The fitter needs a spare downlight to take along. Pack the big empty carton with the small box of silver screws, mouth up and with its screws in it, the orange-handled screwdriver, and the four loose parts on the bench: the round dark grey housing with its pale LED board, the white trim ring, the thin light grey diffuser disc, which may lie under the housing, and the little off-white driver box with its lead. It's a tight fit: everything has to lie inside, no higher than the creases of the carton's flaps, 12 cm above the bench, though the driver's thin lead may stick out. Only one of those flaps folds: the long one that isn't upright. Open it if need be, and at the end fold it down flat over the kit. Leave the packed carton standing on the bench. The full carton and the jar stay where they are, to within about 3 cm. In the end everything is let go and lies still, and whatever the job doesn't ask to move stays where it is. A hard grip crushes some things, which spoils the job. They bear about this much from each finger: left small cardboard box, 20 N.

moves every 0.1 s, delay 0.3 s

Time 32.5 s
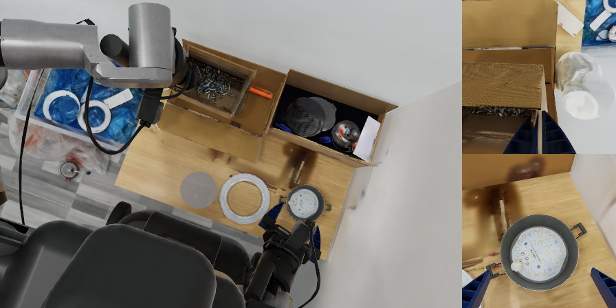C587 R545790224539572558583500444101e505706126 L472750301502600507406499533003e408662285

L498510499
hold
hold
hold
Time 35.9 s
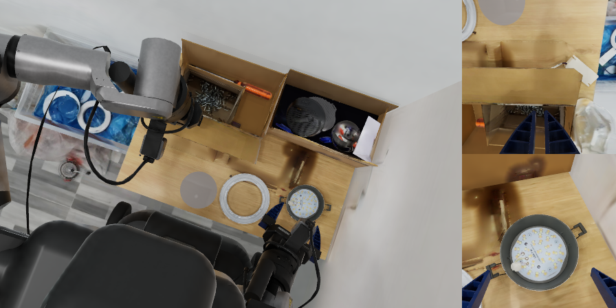C587 R545790224539572558583500444101e505706126 L472753280501600493405503531008e407670285

L502501498e501502500
L503505494498499499500e500508500
L505511488496497498500e499516499
L507517482495496497500e498523498
L510521476493495496500e496530496
L512523470491493494500e494537493
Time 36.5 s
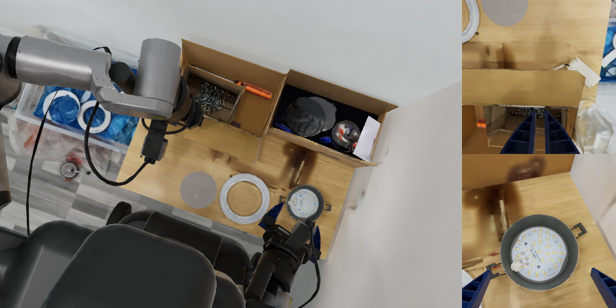C587 R545790224539572558583500444101e505706126 L472754279502600492405504530008e406672285

L513524467490490493500e491542489
L514524464489488493500e490545485
L515523463488486493500e489547480
L515521463487483493500e486549474
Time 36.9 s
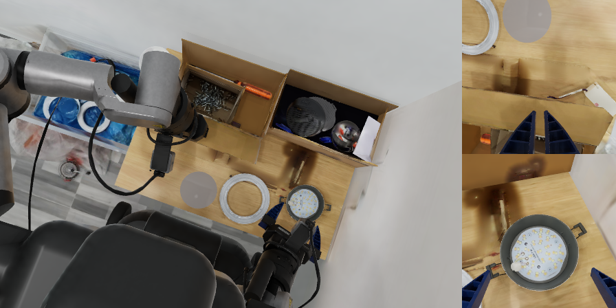C587 R545790224539572558583500444101e505706126 L476761271508598484403512521008e405683283

L515519465486481493500e484549468
L514518468486479493500e482547462
L511516473486476494500e481543457
L508515477486474495500e480539452
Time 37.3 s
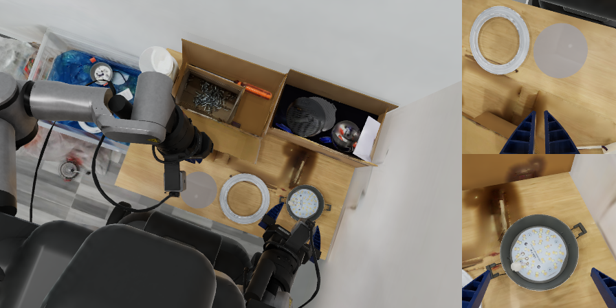C587 R545790224539572558583500444101e505706126 L482772256525593471403524494008e399704273

L504515483487473497500e481534449
L499516487487472498500e482528447
L494517491487472500500e483523445
L488518494488473502500e485517446
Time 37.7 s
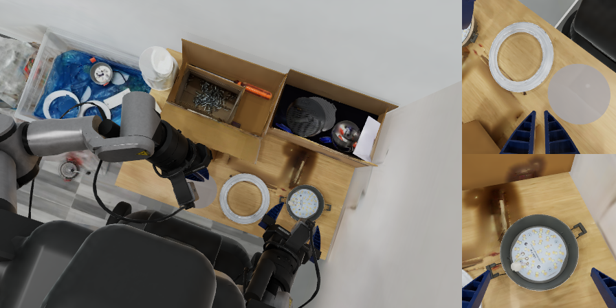C587 R545790224539572558583500444101e505706126 L486779247543584467414526456008e392720256

L484518495490474502500e487511448
L481519496491476503500e488507451
L479518496491479504500e492504457
L480515498493481504500e494501463
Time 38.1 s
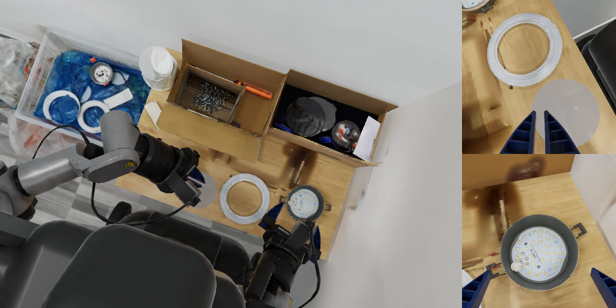C587 R545790224539572558583500444101e505706126 L483785244553580472435517426008e386729237

L482512498495485504500e495499470
L487509498496489503500e497499478
L493505499497493501500e499499487
L498502499e500500494
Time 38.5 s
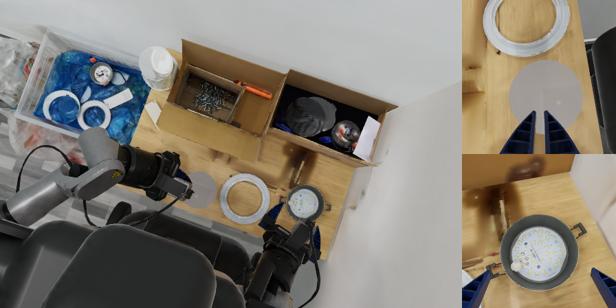C587 R545790224539572558583500444101e505706126 L473793243556581481463503407008e382730218

hold
hold
hold
hold
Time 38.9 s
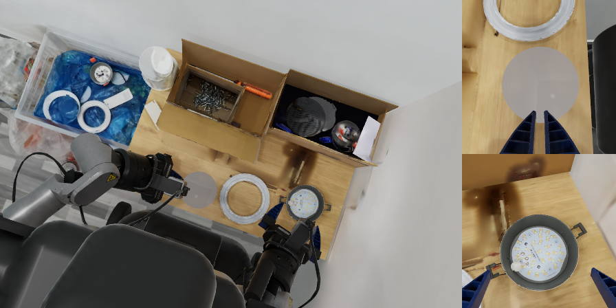C587 R545790224539572558583500444101e506707126 L470795242556581483471499404008e381730213

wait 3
R504509507e508509506
R513523520e519524518
R516525525e522527522
R511512515e513515513
R504502505
hold
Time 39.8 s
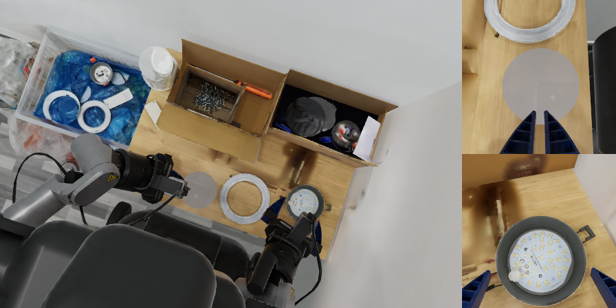C587 R547795227539572558583500444101e508710129 L471795242556581483471499404008e381730213

hold
hold
R501500500500500500479 L500500500500500500540
R501500500500500500479 L500500500500500500540
R501500500500500500483 L500500500500500500540
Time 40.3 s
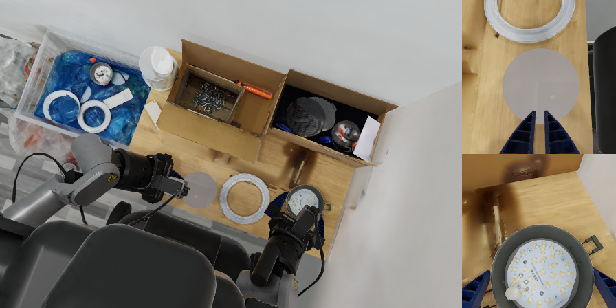C587 R549798231539572558583500444101e511714132 L471795242556581483471499404008e381730213

R501500500500500500483 L500500500500500500540
R500500500500500500483 L500500500500500500540
L500500500500500500531
L500500500500500500516
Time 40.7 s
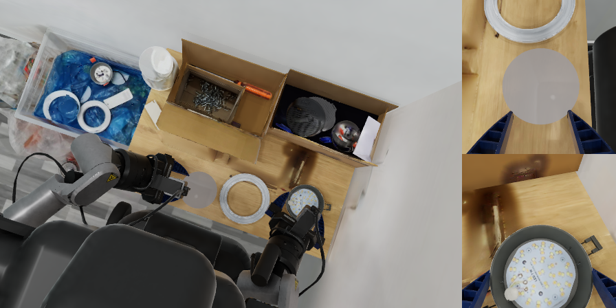C587 R550798231539572558583500444097e512714132 L471795242556581483471499404063e381730213

L500500500500500500505
hold
hold
hold
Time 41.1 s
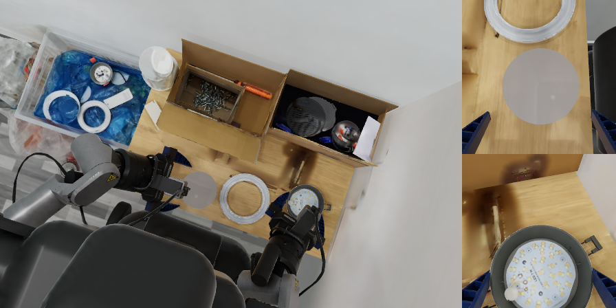C587 R550798231539572558583500444097e512714132 L471795242556581483471499404101e381730213

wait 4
R502499501500501501490e502501501
R506497504500504502490e504503503
R511495508501508505490e506507507
R514491513502511508490e508510510
R514487517502512511490e510512514
R509482522503512513490e511514517
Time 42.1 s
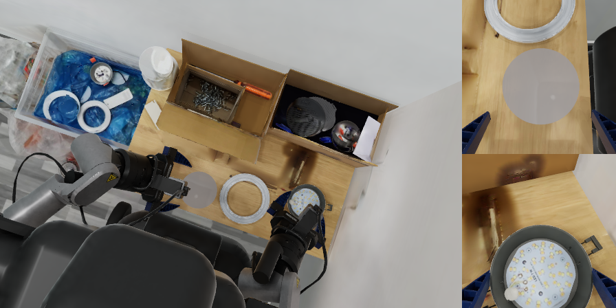C587 R550798231539573557581501442097e512715133 L471795242556581483471499404102e381730213

R503478527504512516490e512515520
R493474530504510519490e513515523
R484469532504507520490e513515525
R475464532504503520490e513514526
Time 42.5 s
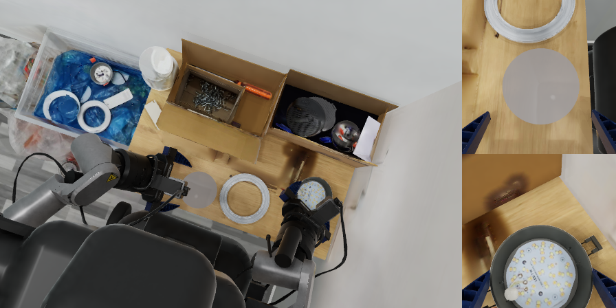C587 R554794237534579550566517427097e517720139 L471795242556581483471499404102e381730213

R468459530504499520490e513512526
R463455525504496519490e513511527
R462454519503492517490e512509526
R461455512502489515490e512508526
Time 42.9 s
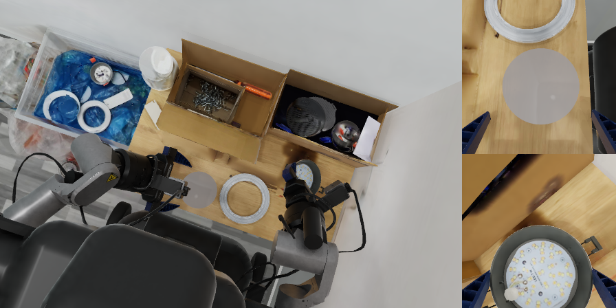C587 R544782248512586550551538423097e522726149 L471795242556581483471499404102e381730213

R466458506502489511490e510506524
R471463501502489508490e508505520
R476470498502490506490e506503517
R483478497501492504490e505502513
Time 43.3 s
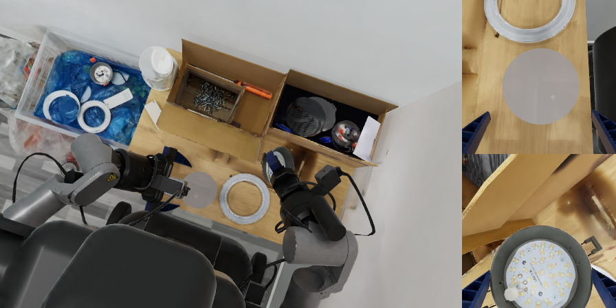C587 R527765253484585551549552430097e527729160 L471795242556581483471499404102e381730213

R490487498501495502490e503501508
R497494501e501501503
R500498500
hold
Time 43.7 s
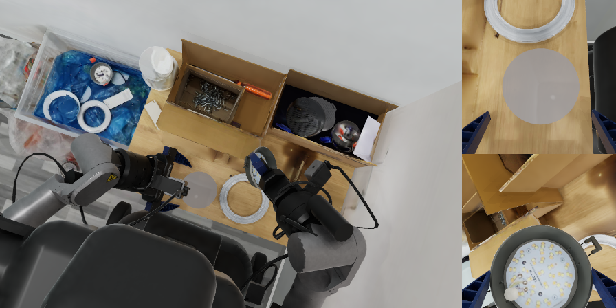C587 R518754252470582549553557437098e529731166 L471795242556581483471499404102e381730213

hold
hold
hold
R497498503e501501504
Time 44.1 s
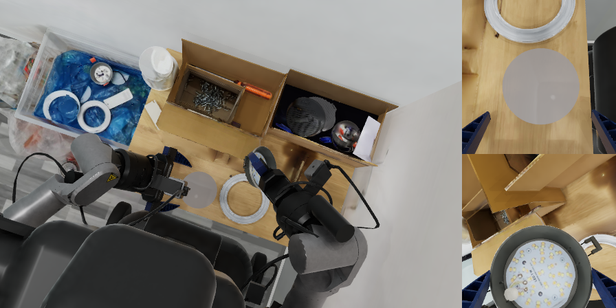C587 R518753252470582549553557438098e529731167 L471795242556581483471499404102e381730213

R490497511501496501490e504501511
R479494520502492501490e508502521
R470492528503489501490e512501530
R462490533504486500490e514499538
R457490535504484498490e516496546
R453490534503482496490e516492553
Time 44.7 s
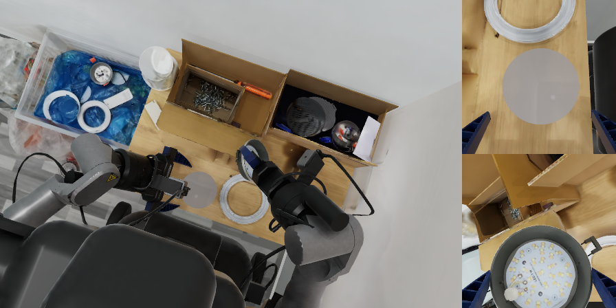C587 R512752257465581548557559443098e531731173 L471795242556581483471499404102e381730213

R453492531502481493490e516486558
R456496528502481489490e515480559
R463500525502482486490e513475558
R472503523502484483490e510470555
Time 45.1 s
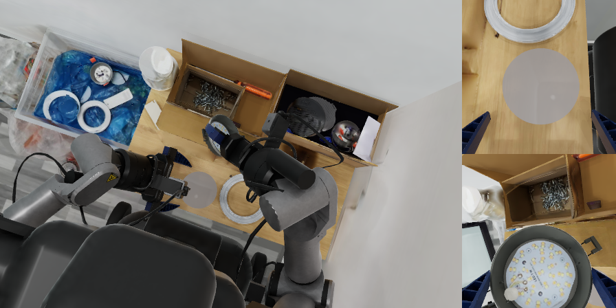C587 R494748270457580542570559460098e537729192 L471795242556581483471499404102e381730213

R484506522503487480490e508466552
R494507523504490479490e506463547
R505507525504493479490e504462541
R513505526505495479490e502463535
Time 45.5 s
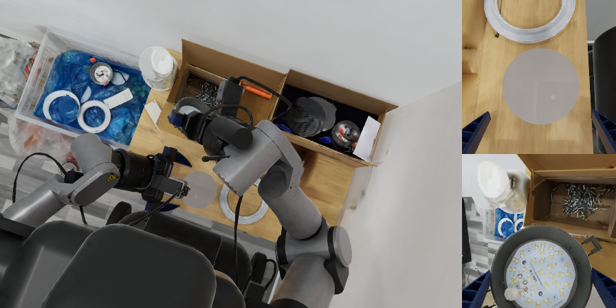C587 R480748280465587535588543480097e541719214 L471795242556581483471499404102e381730213

R518503526506497481490e501466528
R518500523505499485490e501471521
R517498519504500488490e500478515
R511498512503500493490e500487509
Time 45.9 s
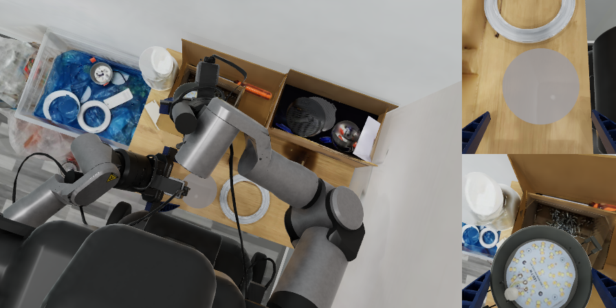C587 R481751289487592538598518491097e542705230 L471795242556581483471499404102e381730213

R506499506501500497490e501494503
R503500503
R502500501
hold
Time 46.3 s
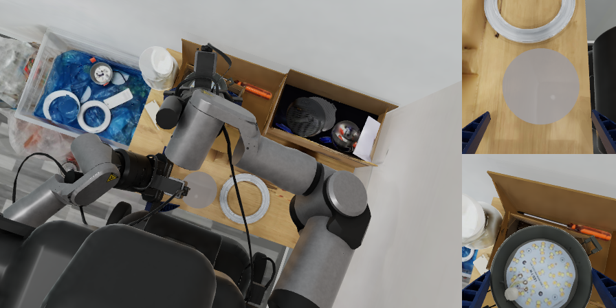C587 R486750295499591542600505493097e542697236 L471795242556581483471499404102e381730213

hold
R500504501e499501500
R498514504498503501490e494503501
R496528506495505501490e488506502
R496539506492507501490e482508503
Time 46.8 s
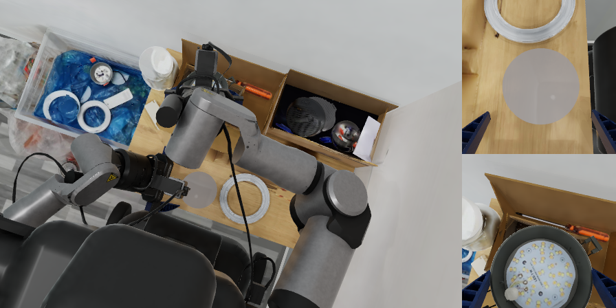C587 R486751296500591542600504493097e542697236 L471795242556581483471499404102e381730213

R497547506491508501490e478509503
R499550504491509500490e477510502
R502549501492509499490e477509501
R503543499493507499490e480508501
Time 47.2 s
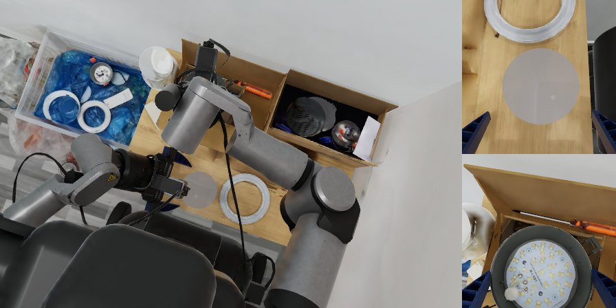C587 R485762298501593535599505485097e537699237 L471795242556581483471499404102e381730213

R504533498495506499490e484506500
R503521498497504499490e490504500
R502509498e496502500
R501503499
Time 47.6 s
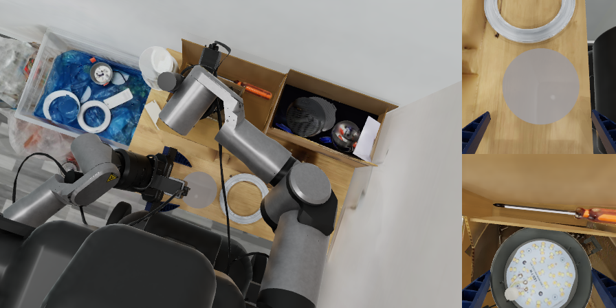C587 R485780300505597526596502474097e528702238 L471795242556581483471499404102e381730213

hold
hold
hold
hold
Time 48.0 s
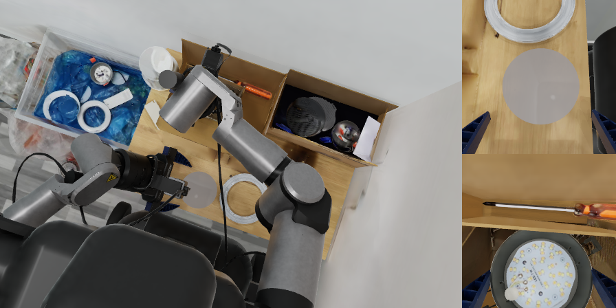C587 R486783299506597524596501471097e526702238 L471795242556581483471499404102e381730213

hold
hold
hold
R500500500500500500514
R500500500500500500505
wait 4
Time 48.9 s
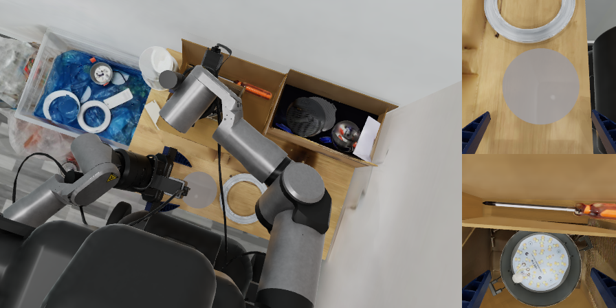C587 R486784299506597524596501471100e526702237 L471795242556581483471499404102e381730213

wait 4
R498499499500498501500e502502498
R495495496501494503500e508506494
R493488495503489505500e515511488
R495481495505485506500e521515482
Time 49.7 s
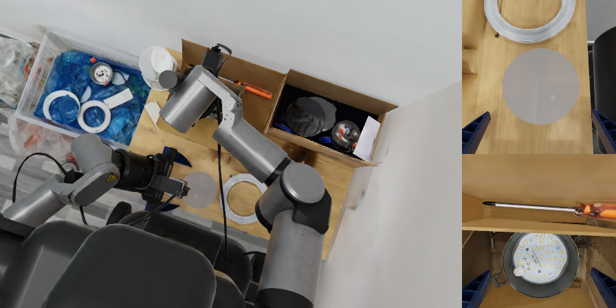C587 R486784299506597524596501471101e526702237 L471795242556581483471499404102e381730213

R499474495507484506500e524518477
R507468497510484505500e526518473
R514466499512486504500e525516472
R519468499512489501500e522514473
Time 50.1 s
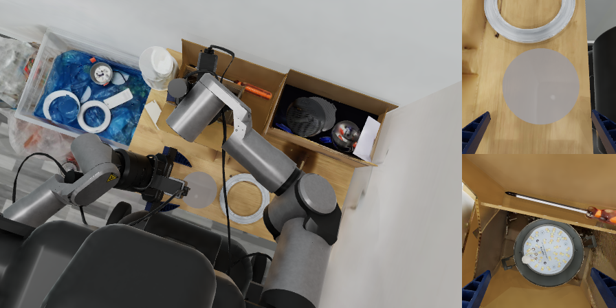C587 R484778297496596529599507491101e533707232 L471795242556581483471499404102e381730213

R519474498510492499500e516510478
R513483499506496500500e510506486
R506492500e505502494
R502497500
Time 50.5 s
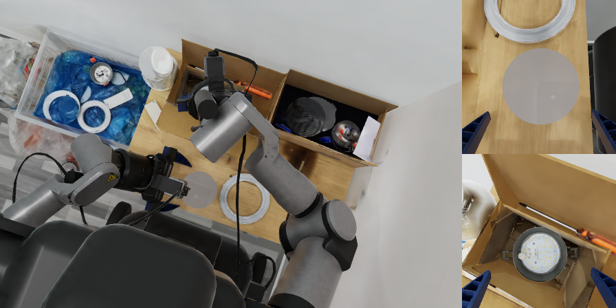C587 R489765296486590542599509513101e541713222 L471795242556581483471499404102e381730213

hold
hold
hold
hold
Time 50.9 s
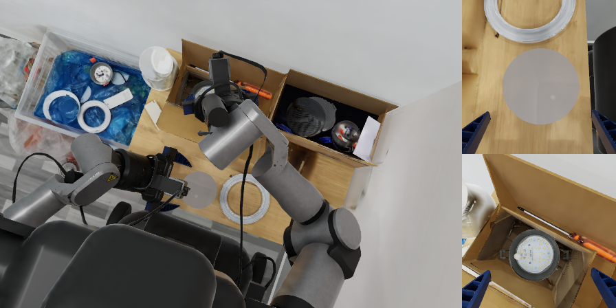C587 R492762296485588544598509515101e544715219 L471795242556581483471499404102e381730213

R498501499501499501500e500502497
R493503495501498503500e499506492
R488505489501496506500e498512484
R482506485501494509500e495518476
R478506481502494512500e493522468
R478504479504495514500e491524459
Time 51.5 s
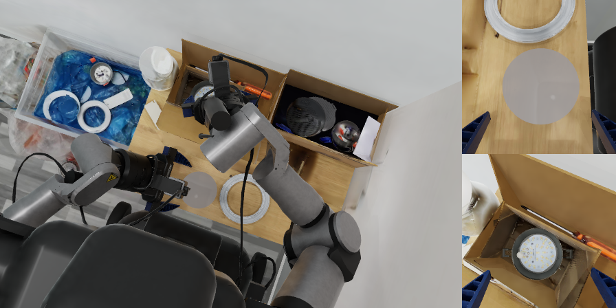C587 R490763295482587545598511518101e544717216 L471795242556581483471499404102e381730213

R483502477506496514500e489523452
R488498478507498513500e485521447
R496495479509501512500e482517444
R504493481510503510500e480513441
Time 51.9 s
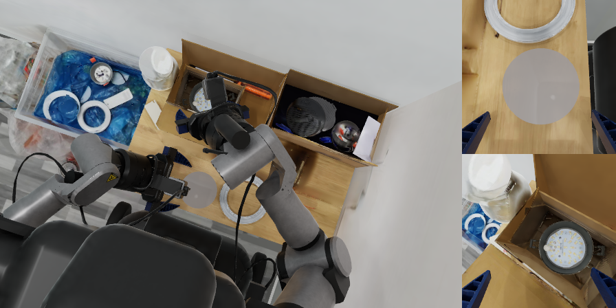C587 R483764287464581547593525528101e541724203 L471795242556581483471499404102e381730213

R513493480510505507500e478507440
R520492481510507505500e476501441
R527493481509509502500e475496444
R532494481509510499500e475492448
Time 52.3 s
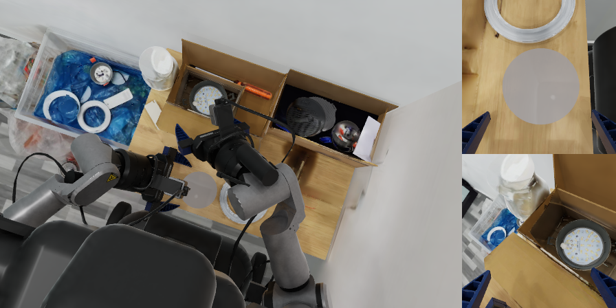C587 R482762280453569556588534532101e535731183 L471795242556581483471499404102e381730213

R533494481508509497500e477489454
R531496481505508496500e479488462
R527496483504507496500e482488470
R521497487503506496500e486490478
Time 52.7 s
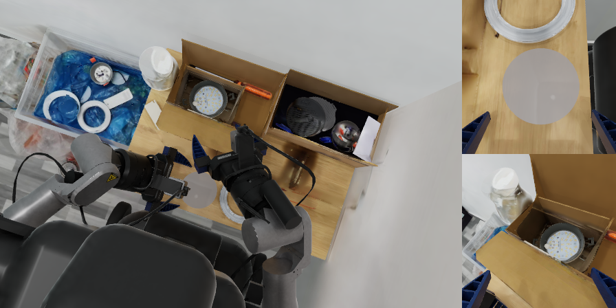C587 R494758272460557571591530527101e525729159 L471795242556581483471499404102e381730213

R513499492501504498500e492494487
R505499498e496498496
R501498501
hold
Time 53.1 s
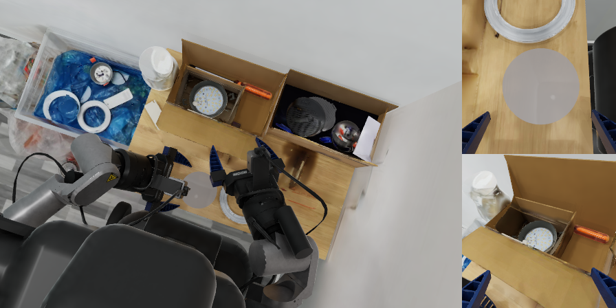C587 R504757266469556577595524521101e519725147 L471795242556581483471499404102e381730213

hold
hold
hold
R504505498500501499500e498498496
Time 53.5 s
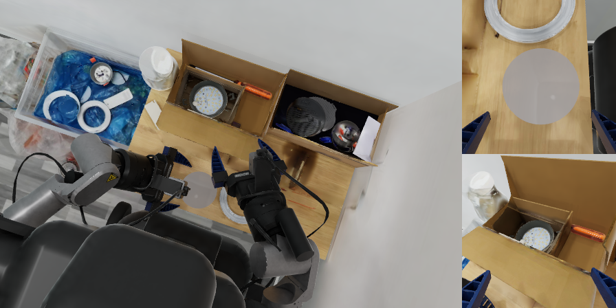C587 R504757266470556578595524520101e518724146 L471795242556581483471499404102e381730213

R514520490498506497500e494492487
R526541477495511495500e488485476
R529556461493513493500e484477468
R531562446491513491500e481472465
R525559435490510490500e481468467
R519549434490508490500e482469472
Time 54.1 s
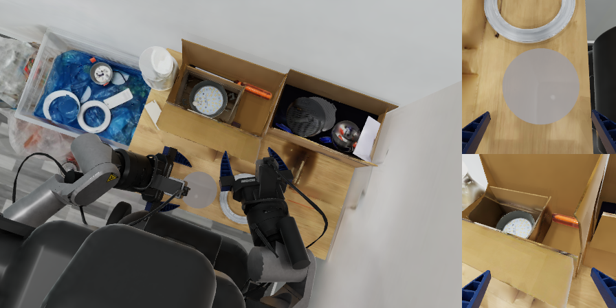C587 R512767261483559579598518508101e515720140 L471795242556581483471499404102e381730213

R511537442492505492500e485473479
R504522462495503496500e491482487
R500510482497501499500e497492495
R498502496
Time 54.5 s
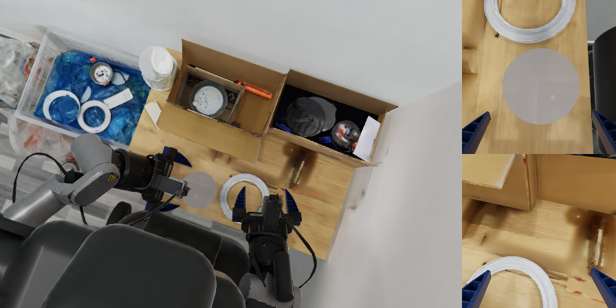C587 R523786240502568574600504494101e508710129 L471795242556581483471499404102e381730213

hold
hold
hold
R500511503e502506505
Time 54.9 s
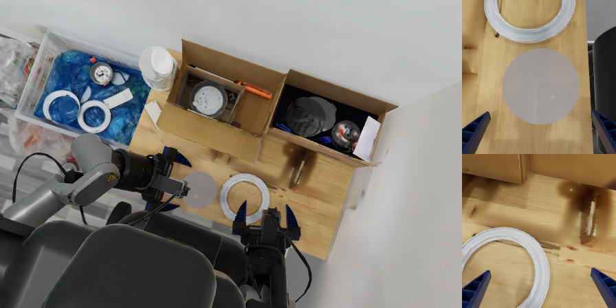C587 R524792231506571571600500492101e506706126 L471795242556581483471499404102e381730213

R500529509e506518514
R501532513e507521517
R500517508e504512510
R500504504
R499500502
R499499502
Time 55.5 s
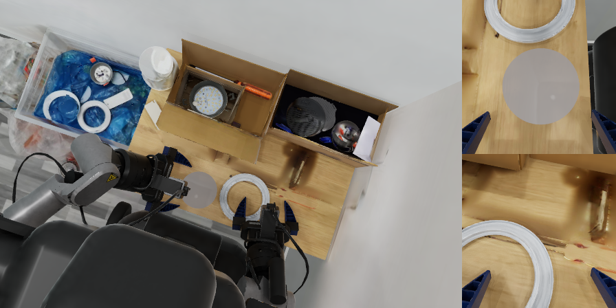C587 R524800233506571570600500492101e508711130 L471795242556581483471499404102e381730213

R500499502
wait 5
R500500500500500500460
R500500500500500500460
R500500500500500500460
R500500500500500500460
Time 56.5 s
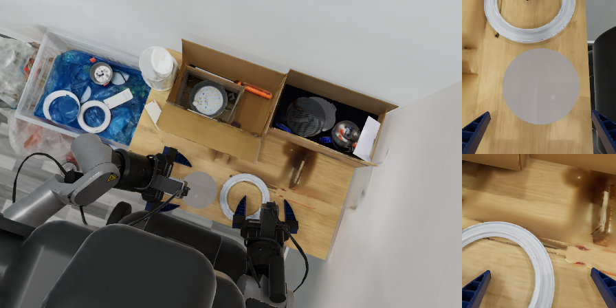C587 R524801234506571570600500492094e508712131 L471795242556581483471499404102e381730213

R500500500500500500460
R500500500500500500460
R500500500500500500476
R500500500500500500494
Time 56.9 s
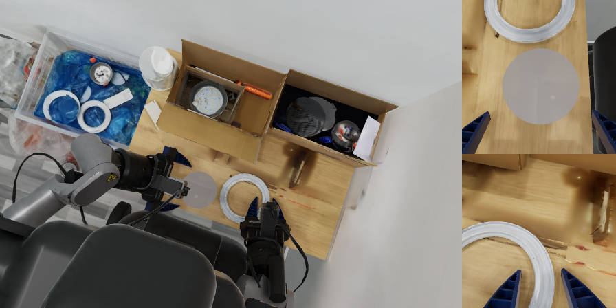C587 R524801234506571570600500492032e508712131 L471795242556581483471499404102e381730213

hold
hold
hold
hold
